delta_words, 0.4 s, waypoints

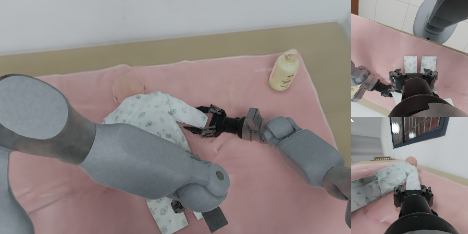R 46 983 546, -88 31 35, 37 0 93, 72. L 63 915 264, 6 98 21, -89 15 -44, 102. Camera 1002, 0 87 49, 100 0 0

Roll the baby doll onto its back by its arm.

R left 3 down 9 away 2 tipaway 0 close 41 L right 0 tipaway 0
